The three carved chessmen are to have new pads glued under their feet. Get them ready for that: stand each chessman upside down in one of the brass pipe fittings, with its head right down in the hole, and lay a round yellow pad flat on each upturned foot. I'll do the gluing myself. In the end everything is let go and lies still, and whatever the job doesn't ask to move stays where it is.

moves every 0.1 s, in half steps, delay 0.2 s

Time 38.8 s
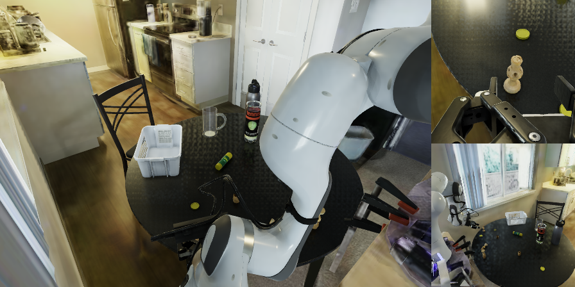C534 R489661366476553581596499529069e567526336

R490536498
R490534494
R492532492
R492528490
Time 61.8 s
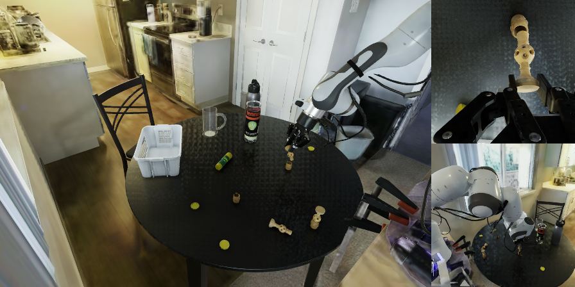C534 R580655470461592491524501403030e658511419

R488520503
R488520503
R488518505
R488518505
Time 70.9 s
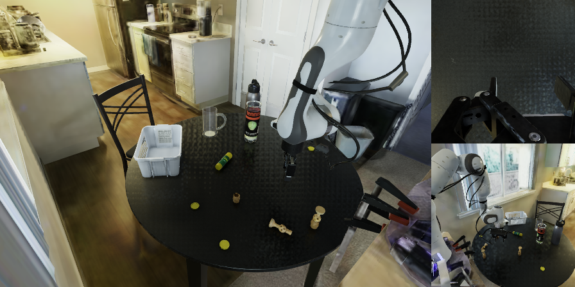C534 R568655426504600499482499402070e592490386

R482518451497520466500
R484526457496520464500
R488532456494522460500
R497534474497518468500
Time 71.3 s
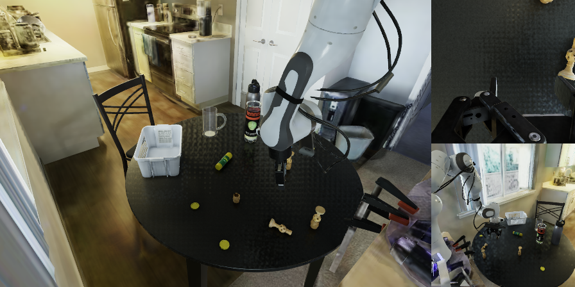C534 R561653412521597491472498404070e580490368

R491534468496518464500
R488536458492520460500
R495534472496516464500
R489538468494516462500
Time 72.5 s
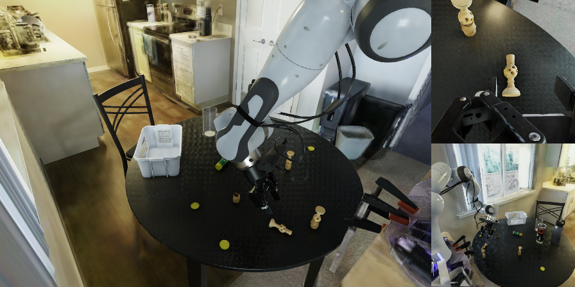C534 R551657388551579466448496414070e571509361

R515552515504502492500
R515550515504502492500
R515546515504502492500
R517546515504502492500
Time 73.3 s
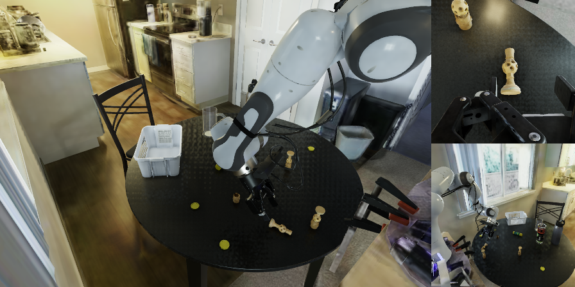C534 R550664388552578465448496415070e570517362

R519530513504502494500
R517530515504502494500
R517530513504502494500
R517528513504502494500
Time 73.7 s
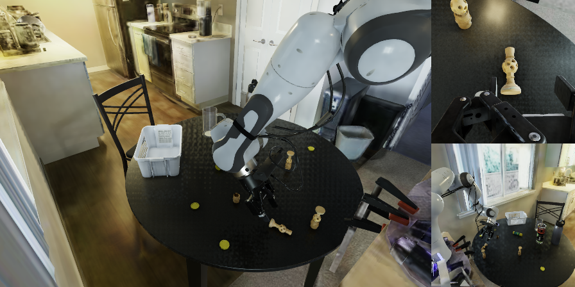C534 R550665388553577465448497415070e570518363

R510520510
R504512506
hold
R496496498
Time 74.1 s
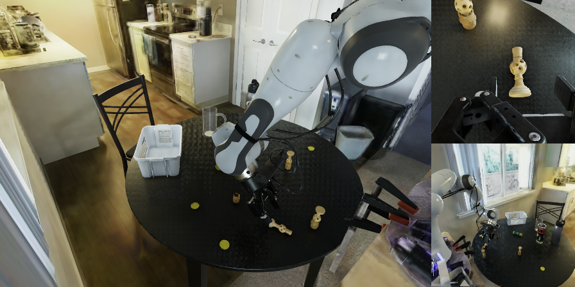C534 R553668389554576465447499415070e571521365

R498494498
R500494498
R504494498
R504494498
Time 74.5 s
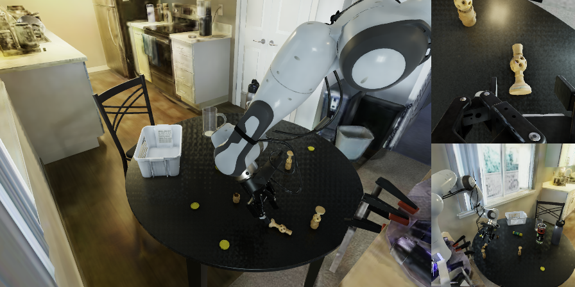C534 R552669390554577466447500415070e571522365

R504494498
R504494498
R504494498
R504494498
R504510498
R504524500
R504526500
R502536500
R500542502
R494544504
R492544506
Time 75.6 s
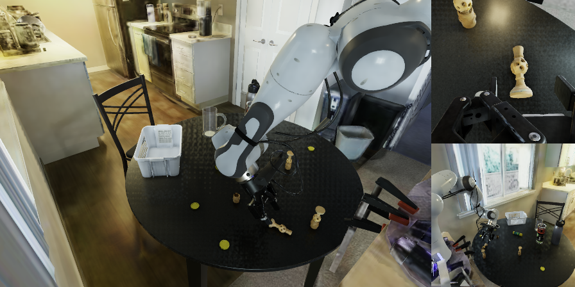C534 R553670389555576465447500415070e571522365

R490544506
R490542506
R488540507
R488538509
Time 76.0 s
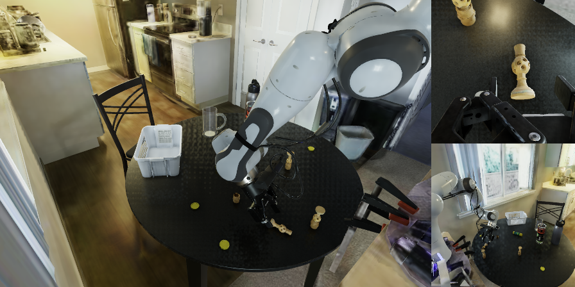C534 R554673389556576466447500415070e571525365

R488536509
R490532508
R490528506
R490524506
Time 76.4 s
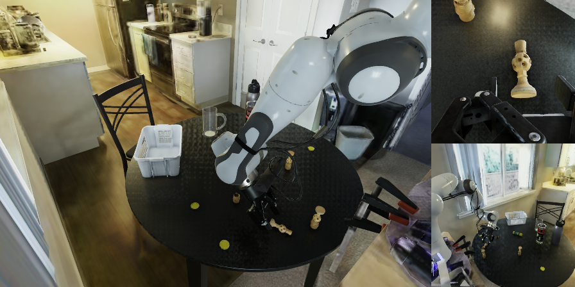C534 R554676389556576466448500415070e571528365

R490522506
R490520506
R492520506
R494516506
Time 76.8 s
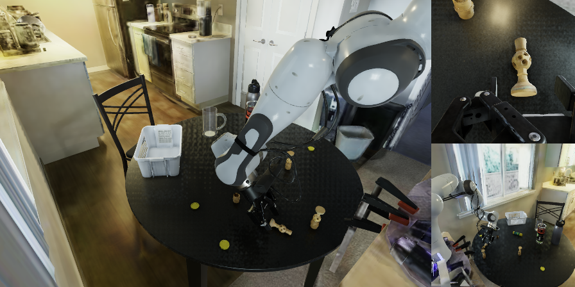C534 R553676389556576466448500415070e571529365

R496510504
R498504502
hold
hold
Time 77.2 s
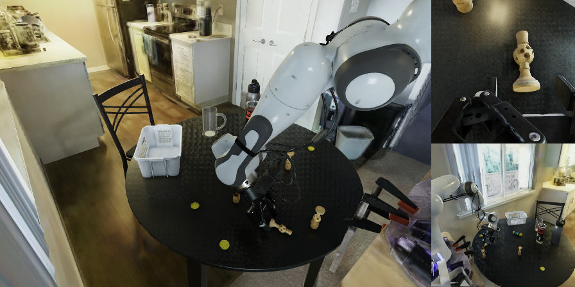C534 R553679390555576465447500415070e572531367

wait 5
R502496498
R502496498
R502496498500500500460
R502496498500500500460
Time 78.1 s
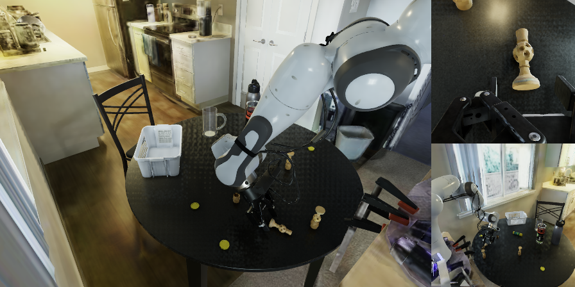C534 R552679390554577465447500415070e572532367

R502496498500500500460
R502496498500500500460
R502496498500500500460
R500496498500500500462
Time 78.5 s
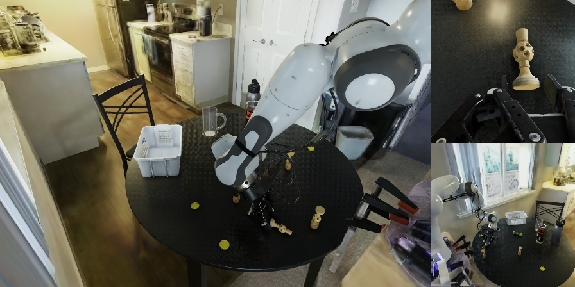C534 R552679390554577465447500415044e572532367

R500496498500500500470
R500496500500500500470
R500466500502500500470
R498434502
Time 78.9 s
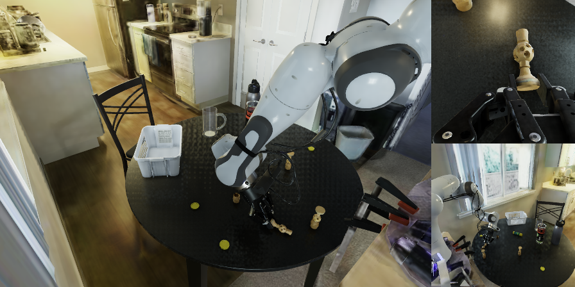C534 R552679389554577466447500415030e572531367

R489416513506488510490
R479408523511476520490
R475422527513466527490
R477436525513460529490
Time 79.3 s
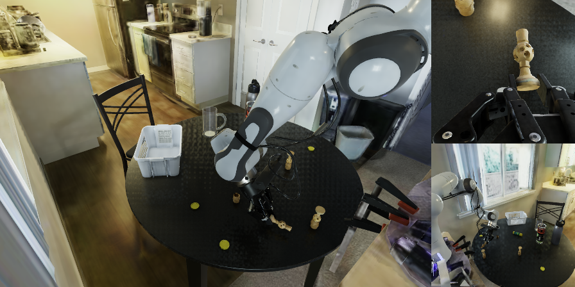C534 R551674390554578467447500415030e571526366

R481452527511458532490
R483464531511456532490
R484468535509456534490
R480468537507456534490
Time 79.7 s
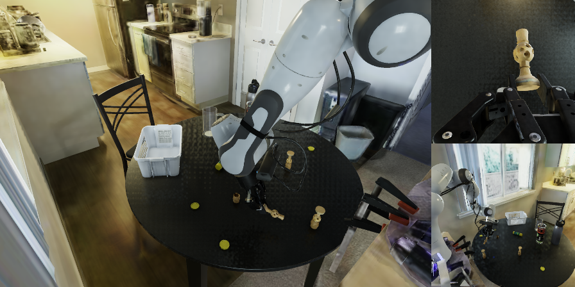C534 R544664394543589484465500406030e571510361

R478466537505456534490
R473466533503456534490
R469466529499458534490
R467468529498458536490
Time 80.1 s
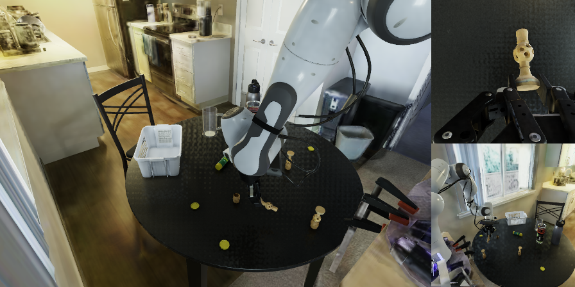C534 R539661399528596497485502401030e572502359

R467468533494458536490
R468468537494458536490
R466468540492458536490
R466468540490458536490
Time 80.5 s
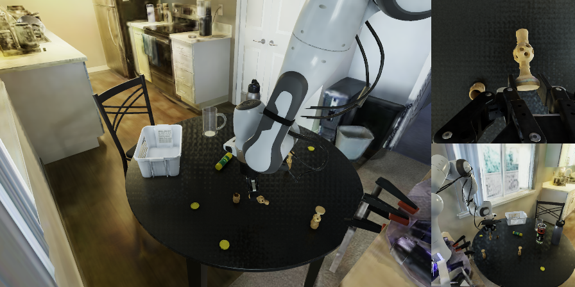C534 R533657403510599502506502400030e576496364

R464470540488458537490
R464470542488458537490
R464472544488458537490
R462474544486458535490
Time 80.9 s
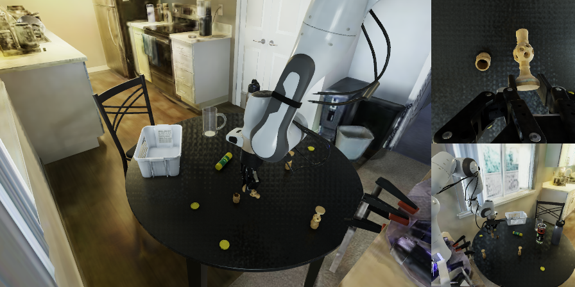C534 R528653406492600498526500403030e584493378

R462478542486458535490
R460484542484460535490
R460504538481462533490
R460522538479466529490
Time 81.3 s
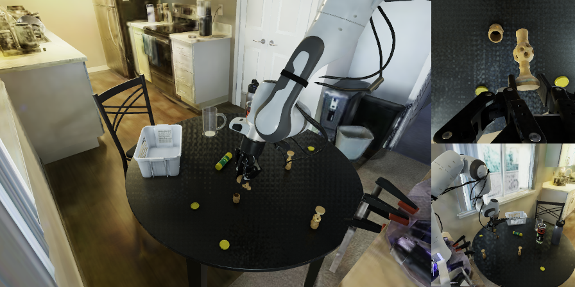C534 R523647410478597489543500410030e596492393

R466530536483474521490
R471540529489484515490
R477544521492492508490
R481544515494496506490
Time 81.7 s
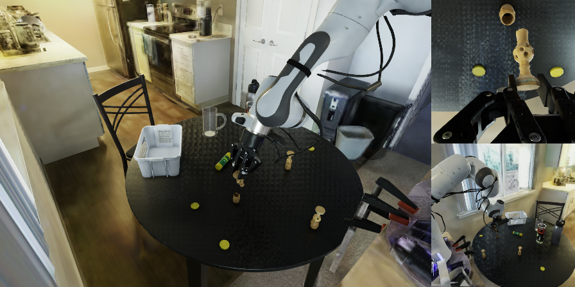C534 R520645414468592476559500419030e609498406

R485542513496496504490
R489536519
R491536522
R491536522
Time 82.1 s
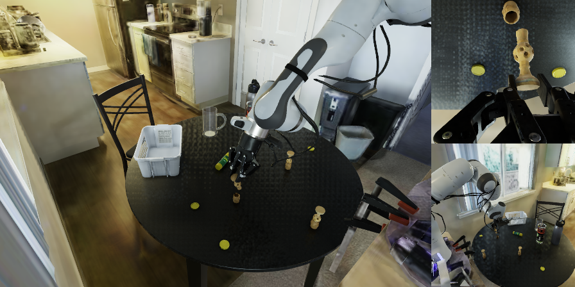C534 R518648413466590474561500421030e609503408

R493534522
R493530522
R493526522
R493524522
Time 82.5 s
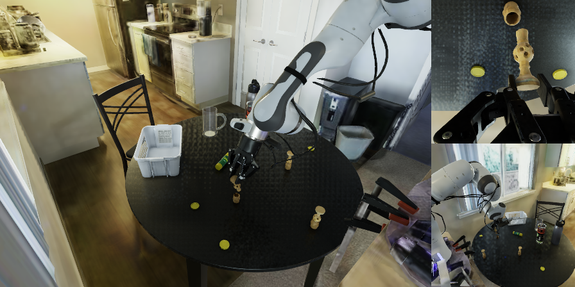C534 R518650413466590474561500421030e609505408

R495522522
R495522522
R497520520
R499516516
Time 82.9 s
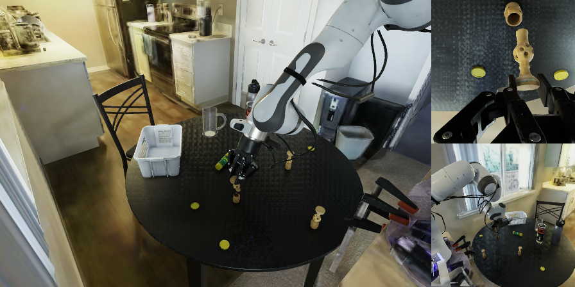C534 R517651413465590474561500421030e609506408

R501510512
R502502508
R502498504
R502496500
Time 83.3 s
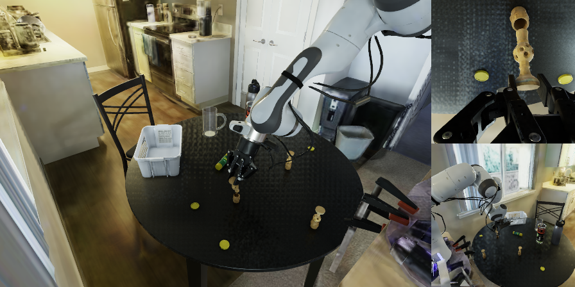C534 R517654415465590473561500421030e609509409

R504496498
R504496496
R504496496
R504496496
R504496496
R504496496
R504496496
R502496498
R502494500
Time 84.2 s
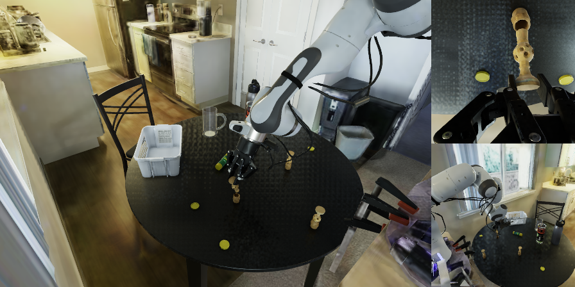C534 R517654416465590473562500421030e609510409

R502494500
R502494500
R502496500
R500506502
R500516502
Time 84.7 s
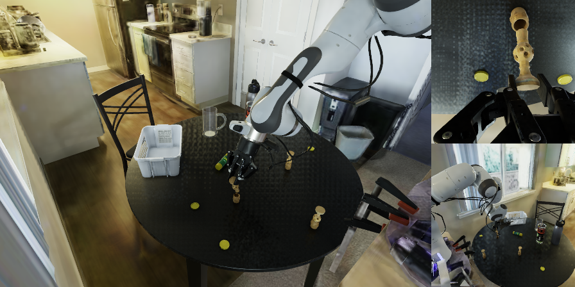C534 R517653416465590473562500421030e609509409

R498522502
R498526502
R496528500
R494528500
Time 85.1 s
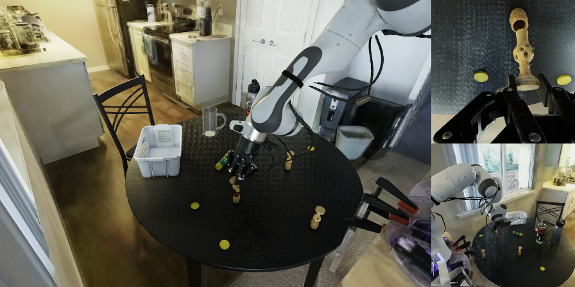C534 R517653416466590473562500421030e609509409

R492528500
R492526502
R490524502
R490524504
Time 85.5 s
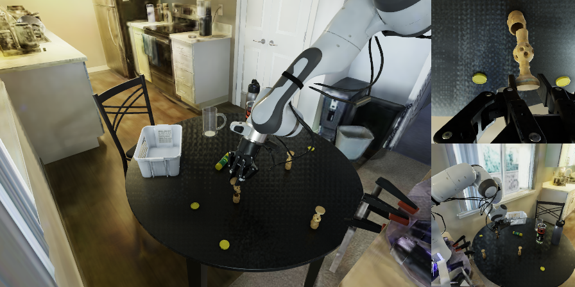C534 R518654415466590473562499421030e609509409

R488522505
R488522505
R488522507
R488518507
R490514504
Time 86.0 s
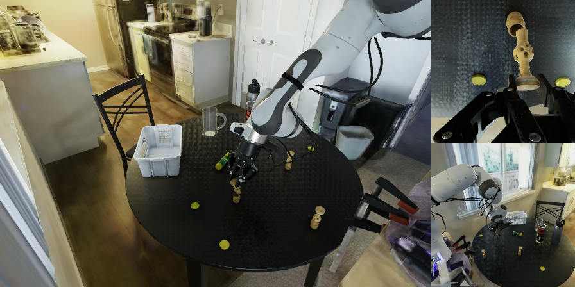C534 R518656415466590472562499421030e609511410

R492506504
R496502502
R498500502
R500500502
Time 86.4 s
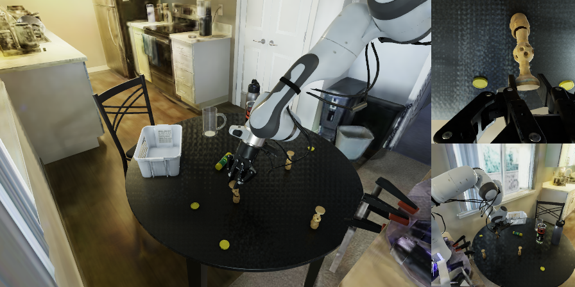C534 R517658416466590472562499421030e608513410

hold
R502502502
R502502500
R500504500
R500504500
R498506500
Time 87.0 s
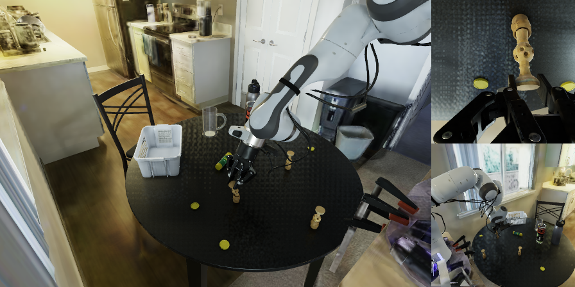C534 R517659416465590473562500421030e608514410

R498506500
R498506500
R498506500
hold
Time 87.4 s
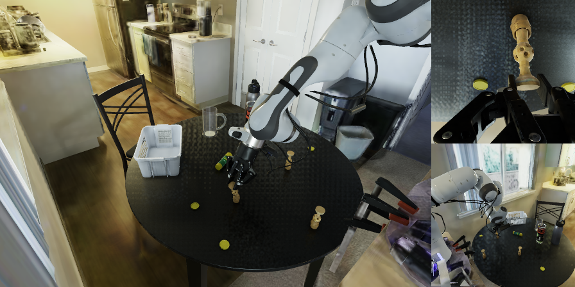C534 R517660416465590473562500421030e608515410

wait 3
R500500500498502500490
R502500502
R502500504496502504490
R504502504492500508490
R506502506489500513490
R508502506485502517490
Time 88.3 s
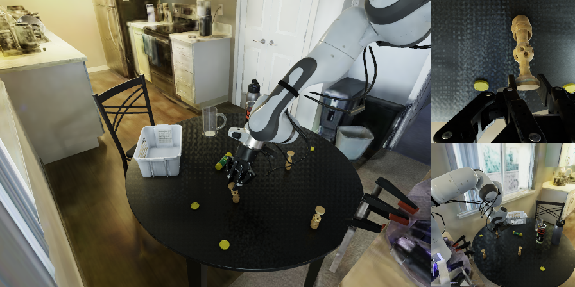C534 R516661416465590473562500421030e607515409

R510502508481502521490
R512504505481500521490
R512504505479500521490
R510504506481498521490
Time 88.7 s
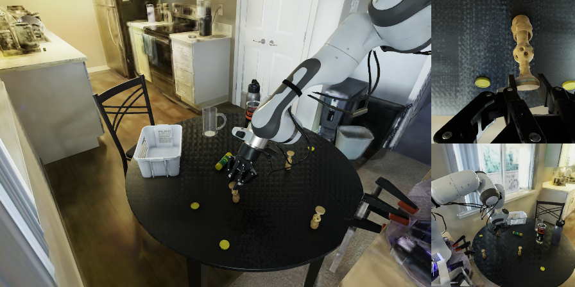C534 R517661417459586469561501421030e614519413

R510506506481498521490
R510506504483498521490
R510506504483498519490
R508506504485498517490
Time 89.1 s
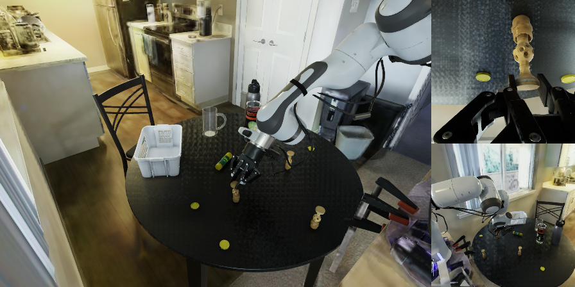C534 R519661418452579463561500421030e623525417

R508504502487498515490
R502498500487498515490
R500496500489498513490
R500496500490498510490
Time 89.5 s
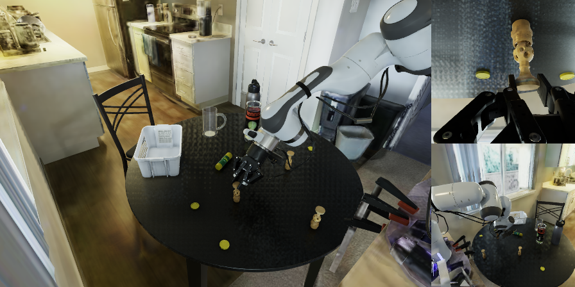C534 R520662419447574459561500420030e630531419

R500496498492498508490e510512502
R498496498494498508490e504506500
R498496496494498506490
R498496496494498504490
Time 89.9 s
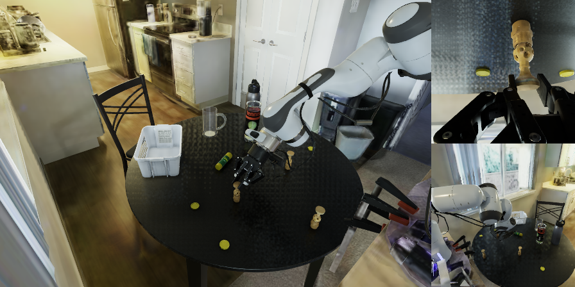C534 R521662420444571457561500420030e632534419

R498496496496498504490
R498496496
R498496496
R498496496
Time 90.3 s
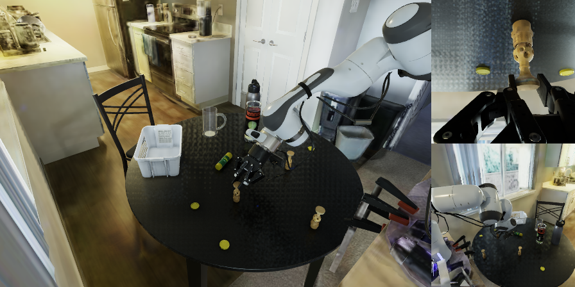C534 R521662420443570456561500421030e632534419

R498496496
R498496496
R498496496
R498496496
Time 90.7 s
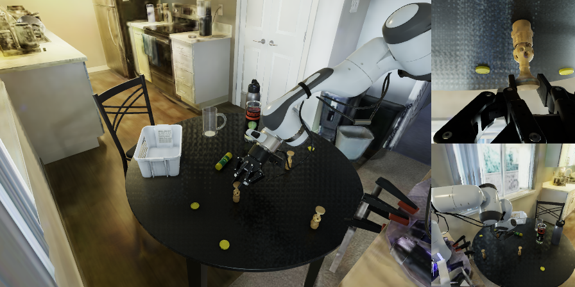C534 R521662419443569456561500421030e632534419

R498496498
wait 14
R502498500500500500539
R502498500500500500539
R502498502500500500539
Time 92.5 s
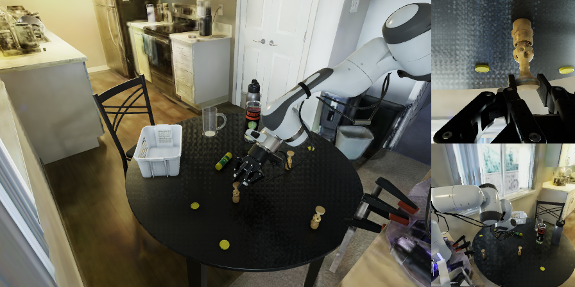C534 R520662419443569455561500421030e632534419

R502496502500500500530
R514470509500500498522
R525442519500500498513e520440507
R546432534502500494500
